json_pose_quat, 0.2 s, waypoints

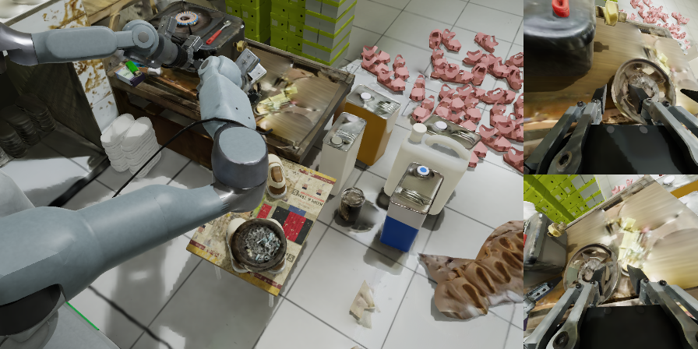R 779 -12 130, 67 16 -72, -12 -94 -32, 39. L 790 151 127, 67 -22 -71, -4 -96 26, 39. Camera 5 -572 927, 52 35 -78, 56 -83 0
{"right": {"position": [0.779, -0.012, 0.130], "rotation": [0.130, -0.922, 0.114, -0.347], "gripper": 0.039}, "left": {"position": [0.790, 0.151, 0.127], "rotation": [0.131, 0.924, 0.028, 0.358], "gripper": 0.039}}

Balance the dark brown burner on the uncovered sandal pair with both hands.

{"right": {"position": [0.779, -0.011, 0.129], "rotation": [0.131, -0.922, 0.112, -0.346], "gripper": 0.038}, "left": {"position": [0.790, 0.151, 0.131], "rotation": [0.134, 0.923, 0.023, 0.359], "gripper": 0.038}}
